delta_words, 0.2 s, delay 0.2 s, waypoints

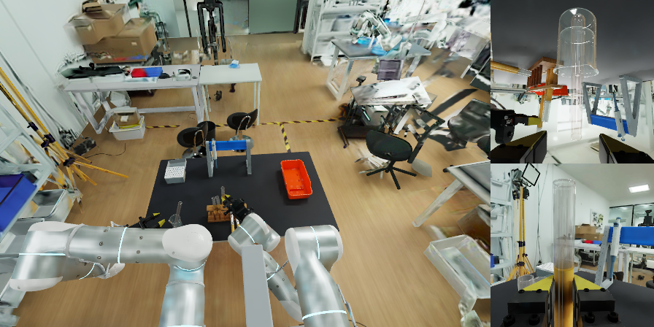R -134 1046 737, -69 0 72, 72 0 69, 18. L -475 1083 628, 76 14 63, -64 0 77, 44. Camera 1243, -1 72 69, 100 1 0

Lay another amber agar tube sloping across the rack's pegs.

R left 1 up 8 tipaway 0 close 18 L right 1 down 1 tipaway 0 open 1
